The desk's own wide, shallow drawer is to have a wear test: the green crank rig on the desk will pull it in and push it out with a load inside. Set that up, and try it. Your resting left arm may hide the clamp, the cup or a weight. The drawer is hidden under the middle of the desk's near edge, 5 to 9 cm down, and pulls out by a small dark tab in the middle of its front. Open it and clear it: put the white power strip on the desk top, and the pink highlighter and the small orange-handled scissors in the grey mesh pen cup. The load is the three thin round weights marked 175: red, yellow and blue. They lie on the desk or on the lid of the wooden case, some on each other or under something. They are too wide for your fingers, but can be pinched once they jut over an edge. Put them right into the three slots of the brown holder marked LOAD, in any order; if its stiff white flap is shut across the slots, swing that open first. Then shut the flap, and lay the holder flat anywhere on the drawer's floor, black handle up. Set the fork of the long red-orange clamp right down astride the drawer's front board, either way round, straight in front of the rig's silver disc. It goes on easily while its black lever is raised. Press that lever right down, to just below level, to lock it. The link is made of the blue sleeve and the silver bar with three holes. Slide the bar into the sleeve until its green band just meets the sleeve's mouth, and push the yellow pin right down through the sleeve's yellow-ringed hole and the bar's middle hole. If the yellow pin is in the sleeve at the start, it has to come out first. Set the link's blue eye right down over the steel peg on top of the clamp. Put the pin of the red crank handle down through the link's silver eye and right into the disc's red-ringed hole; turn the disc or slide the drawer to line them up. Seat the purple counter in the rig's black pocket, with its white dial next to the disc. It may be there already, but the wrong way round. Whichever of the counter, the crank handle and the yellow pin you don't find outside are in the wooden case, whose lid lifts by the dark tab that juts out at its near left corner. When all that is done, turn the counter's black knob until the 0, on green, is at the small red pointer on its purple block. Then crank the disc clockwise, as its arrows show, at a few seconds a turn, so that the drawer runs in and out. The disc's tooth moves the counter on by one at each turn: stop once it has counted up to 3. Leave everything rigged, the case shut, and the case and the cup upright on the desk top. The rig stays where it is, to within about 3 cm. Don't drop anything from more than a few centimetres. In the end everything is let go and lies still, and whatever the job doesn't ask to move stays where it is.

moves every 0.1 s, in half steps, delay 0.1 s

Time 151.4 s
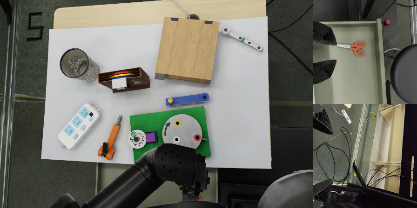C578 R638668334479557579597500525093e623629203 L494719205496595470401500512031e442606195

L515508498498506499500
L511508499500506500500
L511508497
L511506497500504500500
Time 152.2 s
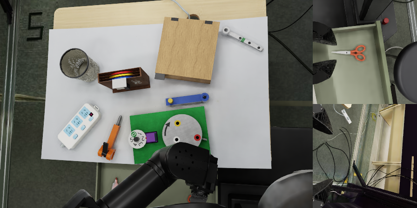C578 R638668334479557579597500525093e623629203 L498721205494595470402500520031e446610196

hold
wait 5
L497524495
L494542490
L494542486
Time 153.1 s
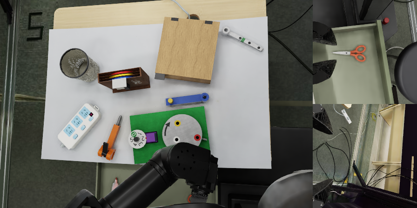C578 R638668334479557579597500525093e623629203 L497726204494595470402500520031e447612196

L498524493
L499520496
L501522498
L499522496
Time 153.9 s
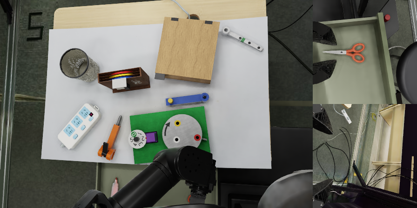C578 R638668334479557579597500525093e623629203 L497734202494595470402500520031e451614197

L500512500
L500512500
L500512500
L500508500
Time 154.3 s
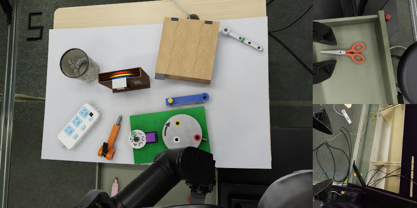C578 R638668334479557579597500525093e623629203 L497736201494595470402500520031e452615197

L501504502500502500469
L501500502500502500469
L501500502502500499479
L502502501502498499493
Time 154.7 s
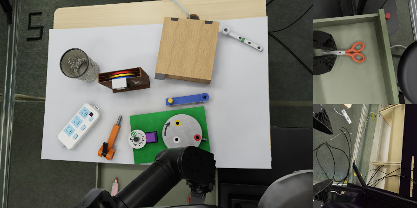C578 R638668334479557579597500525093e623629203 L497736202494595470402500521008e452616197

L502502501500498500493
L502502501500500500493
hold
hold
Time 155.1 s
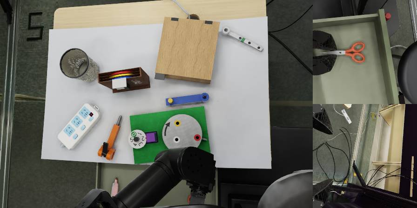C578 R638668334479557579597500525093e623629203 L497736202493595470402500521008e451614197

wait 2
L502462501
L502422501
L496404505
L492404506
L475412530506498500493
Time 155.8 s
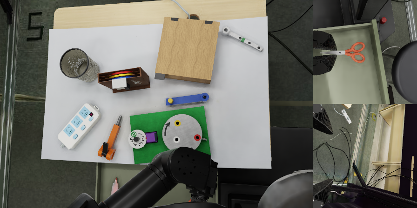C578 R638668334479557579597500525093e623629203 L497716202494595470402500520008e442606195

L456418552512494501493
L438428572517492505493
L433434575518492503493
L432436579518492503493
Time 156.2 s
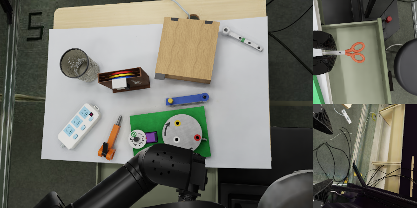C578 R638668334479557579597500525093e623629203 L486702216495598479401497513008e431591198

L430434580517492505493
L432434579516492502493
L433442568513494504493
L458462546509500505493
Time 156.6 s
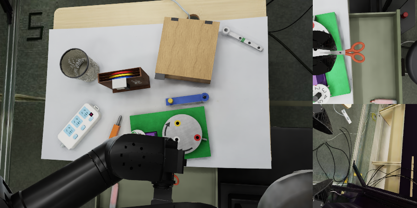C578 R638668334479557579597500525093e623629203 L474691229494599488400495506008e423576203

L461458549512498503493
L448442566514494502493
L432434585518488503493
L433434591520488504493
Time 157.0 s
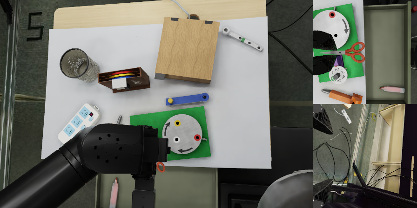C578 R638668334479557579597500525093e623629203 L463679242493600497400493502008e423569197

L432434585520490504493
L431434584520490504493
L431434582520488504493
L432434585520490504493
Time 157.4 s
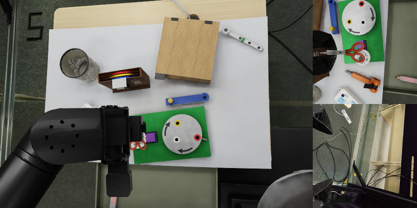C578 R638668334479557579597500525093e623629203 L450666258491599509401491494008e424569191

L442446573516492502493
L449456563513492504493
L453462555512494503493
L470474539508496502493
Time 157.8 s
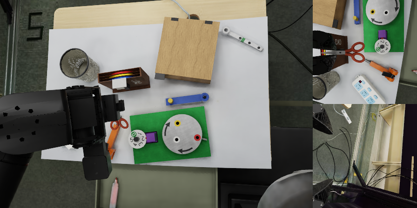C578 R638668334479557579597500525093e623629203 L441659268488598516401490489008e424568191

L468482541510494501493
L457486548514492502493
L447482556518490503493
L469488535512494501493
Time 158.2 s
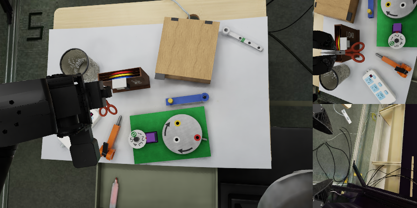C578 R638668334479557579597500525093e623629203 L433656277486596524402490483008e424569191

L465496534514492502493
L454504545520488504493
L450506546522486504493
L452512545520488502493
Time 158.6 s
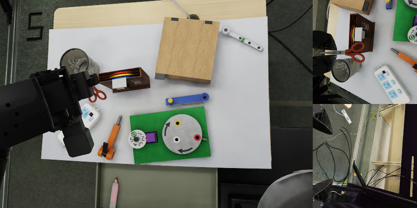C578 R638668334479557579597500525093e623629203 L424656285482592535404490475008e425572190

L450516544520488502493
L448518544522486504493
L470514527514492502493
L472516525513492499493
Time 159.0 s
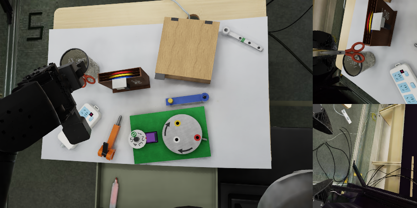C578 R638668334479557579597500525093e623629203 L415659293477586545406493466008e426575188

L455514541518490501493
L451518540518488503493
L470514527512492501493
L479512523510494501493
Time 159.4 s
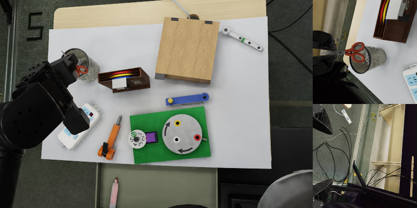C578 R638668334479557579597500525093e623629203 L406662301472580553409496458008e427578189

L474508526512494503493
L477510523510496503493
L482508520508496500493
L485504517506496500493
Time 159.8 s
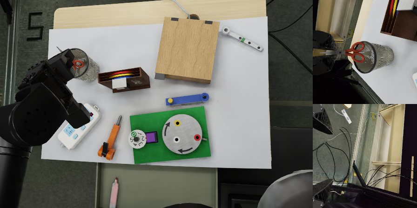C578 R638668334479557579597500525093e623629203 L401664305469576558411499454008e427580191

L488502513506498502493
L490502514
L493502510504500501493
L492500512504498501493e503510503
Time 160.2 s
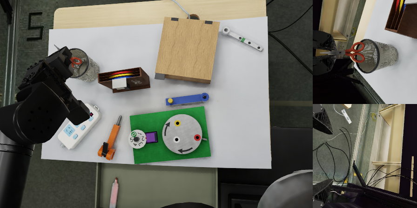C578 R638668334479557579597500525093e623629203 L399664307467574559412499453008e427581192

L493502510504498501493
L492502508
L495500505504498501493
L497498503
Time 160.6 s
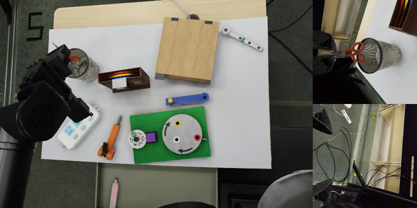C578 R638668334479557579597500525093e623629203 L397665308466572560413500452008e428582192

hold
L503498503
L503498505
hold
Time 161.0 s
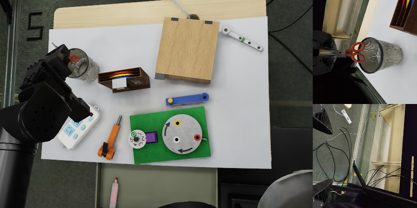C578 R638668334479557579597500525093e623629203 L398665308466572561413500451008e428583192

hold
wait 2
L487518503
L476538506500502500493
L481562501
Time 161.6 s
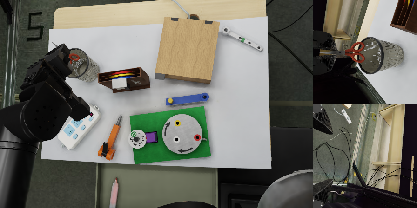C578 R638668334479557579597500525093e623629203 L395668309466571561412500452008e428584194

L494570500
L503556497
L502546499
L501544502
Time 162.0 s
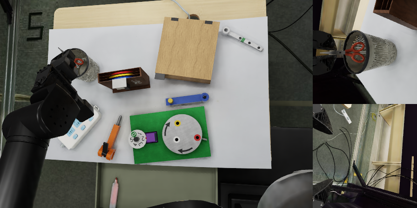C578 R638668334479557579597500525093e623629203 L394679310466571561412500452008e428587197

L503540497
L503534497
L500528500
L501526498
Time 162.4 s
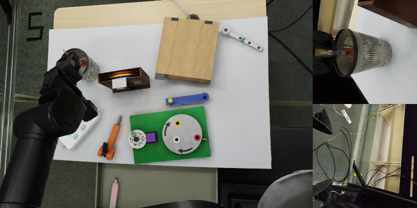C578 R638668334479557579597500525093e623629203 L395686310466572561412500452008e430591200

L501516498
L502514499
L500514500
L501516498
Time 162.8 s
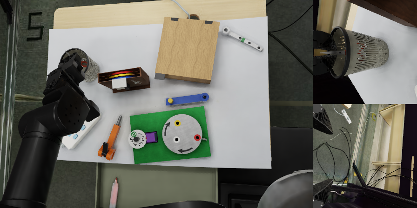C578 R638668334479557579597500525093e623629203 L395689310466572561412500452008e430593201

L501514498
L502512499
L502512499
L500510500
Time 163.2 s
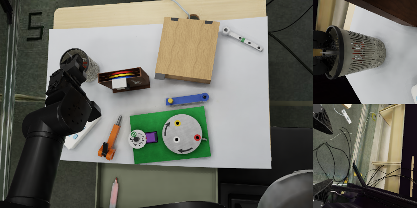C578 R638668334479557579597500525093e623629203 L395691310466572561412500452008e431594201

L501508498
hold
L501502498499500498514
L500502500499500498510
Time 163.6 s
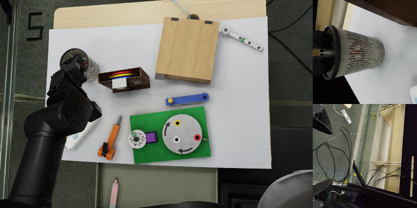C578 R638668334479557579597500525093e623629203 L395692309467572561412500452012e432595202

L498498501500500500507
hold
hold
hold
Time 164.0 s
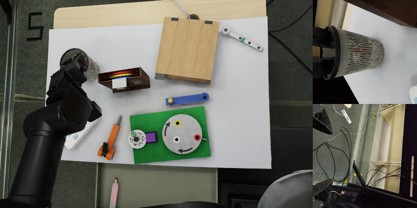C578 R638668334479557579597500525093e623629203 L395692310467572561412500452016e431593200

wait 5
L507464491
L511428482
L517420461496504501500
L521432441492506500500
L522462429488506499500
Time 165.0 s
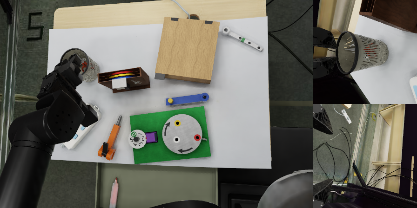C578 R638668334479557579597500525093e623629203 L399677301469575559411499455016e428583191

L519484426487506496500
L519496424485506496500
L509496455492504498500
L510496457492504498507
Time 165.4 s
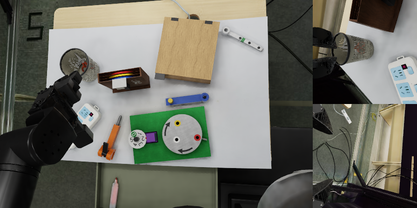C578 R638668334479557579597500525093e623629203 L402676290473580554409497458016e429577183

L517496438488506499507
L521496427486506498505
L511496455490502497500
L511496455490504497500
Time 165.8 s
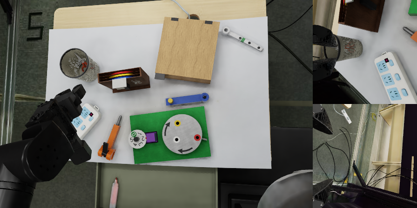C578 R638668334479557579597500525093e623629203 L405675279476584548408495462022e431573177

L519494441488506497500
L519496424486506498500
L511496455492504500500
L511496455492504498506
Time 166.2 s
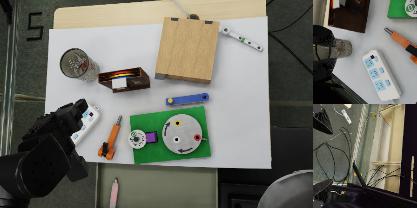C578 R638668334479557579597500525093e623629203 L409675268479588543406493466022e432568173

L517494440488506497506
L519496424484506498505e511460474
L511496455490504499500
L511498453490504497500
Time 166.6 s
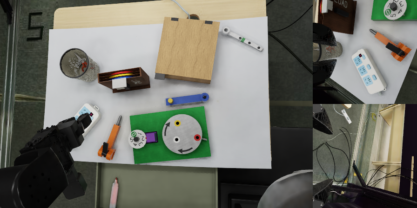C578 R638668334479557579597500525093e623629203 L412674257482591536405492471028e434562168

L517498438488506497500
L519500424484506498500
L513500454490504497500
L510508457490504497506
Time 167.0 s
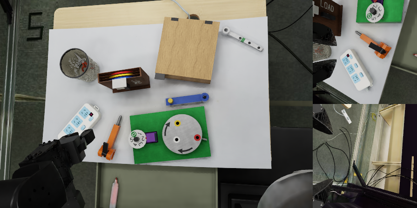C578 R638668334479557579597500525093e623629203 L416674246486594529403493476028e436557166

L511518441486506498506
L515522425482508497505
L514514452488504497500
L509526459488504497500
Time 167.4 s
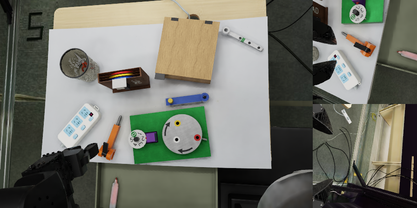C578 R638668334479557579597500525093e623629203 L418677235488597521402492481034e436555166

L508542450485508496500
L509552438478510496500
L507530460486506498500
L505534466488506497500
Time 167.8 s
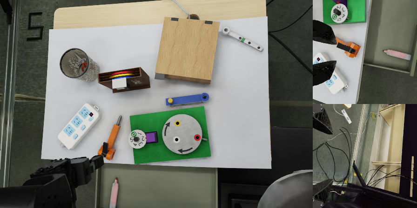C578 R638668334479557579597500525093e623629203 L419684227491599512401493488034e433556170

L501552459485506496500
L503562451480508496500
L502538471488506499500
L502538471488504497506
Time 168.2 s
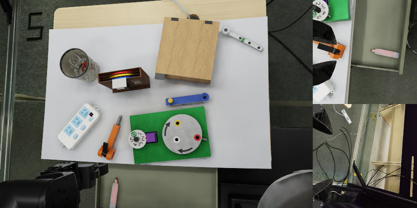C578 R638668334479557579597500525093e623629203 L420694219494600501400494494035e429559177

L500552463487506496506
L502562455482510497500
L503538468488506499500
L502536471488506497500
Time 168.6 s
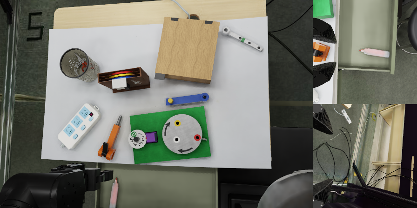C578 R638668334479557579597500525093e623629203 L420703213496600493400496499040e426563183

L501550461484506498500
L499556458484508498500
L500538469488506499500e489518547
L499530473490504499500e490516543
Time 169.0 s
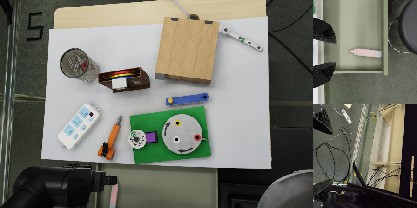C578 R638668334479557579597500525093e623629203 L421712207497599484400498504040e424568191

L501530475490506497500
L499528475490504497500
L499522481492504500500
L498518485494502500500
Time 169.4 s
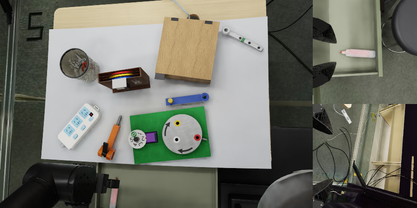C578 R638668334479557579597500525093e623629203 L421717203498598479400499507040e423572197

L499516487
L501512490498502499500
L503510488496502499500
L501510490
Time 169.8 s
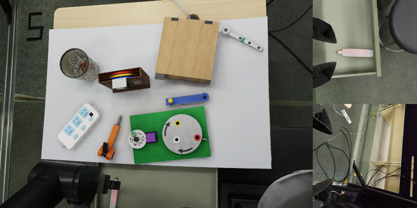C578 R638668334479557579597500525093e623629203 L420720201497597476400500509040e424575198

L500512492496500499500
L501510488
L502508494
L502504494
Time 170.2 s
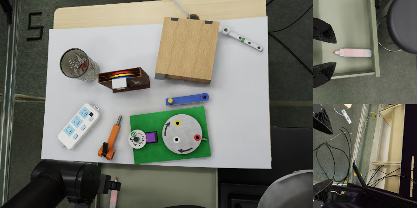C578 R638668334479557579597500525093e623629203 L420721200498597475400500510040e424577198

L503502497
L501500496
L501500496
L501502496
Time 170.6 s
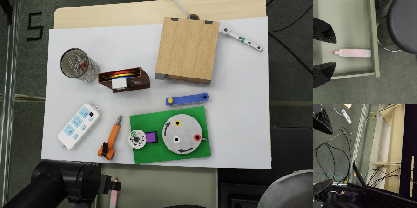C578 R638668334479557579597500525093e623629203 L420721200498597475400500510040e424577198

hold
hold
L502500494
L502500494
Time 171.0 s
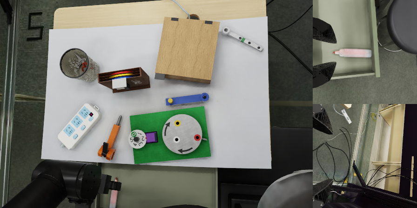C578 R638668334479557579597500525093e623629203 L420721200498597475400500510040e424577198

hold
hold
hold
L500524494500502500500
L498542491
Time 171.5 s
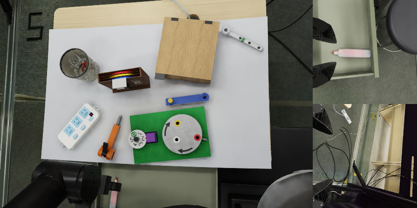C578 R638668334479557579597500525093e623629203 L420723199497597475401500511040e425579197

L503546490
L502526499
L502522499
L499524498
